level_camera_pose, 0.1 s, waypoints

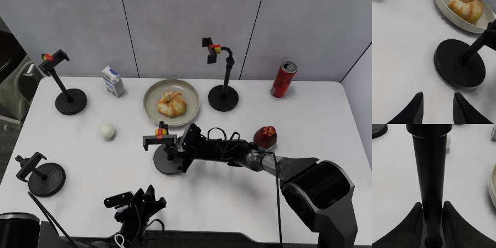R -53 745 358, -84 45 30, 33 0 94, 16. L -118 759 225, 9 55 83, 90 -41 17, 26. Camera 846, -1 86 51, 100 1 0
R487686339416545530533500594016 L471690306509555583590459517026

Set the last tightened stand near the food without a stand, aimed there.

R492675338417543537541500591000 L466690308505555583590461521029
